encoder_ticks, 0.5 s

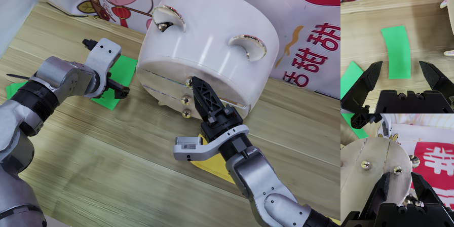R joints -66 -45 71 -20 -24 25 -1, 337 62 211, 63 77 -8, 0 11 99, 44. L joints -62 63 -55 32 -78 54 -4, 357 265 36, 43 -6 -90, -12 -99 1, 82. Camera 110 16 711, 32 13 -94, 39 -92 0
1292,1536,2853,1823,1773,2337,2035,44,1342,2768,1421,2414,1164,2659,2006,82

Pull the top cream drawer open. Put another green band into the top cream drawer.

1272,1580,2861,1885,1775,2325,2038,7,1362,2704,1390,2509,1218,2589,1956,82
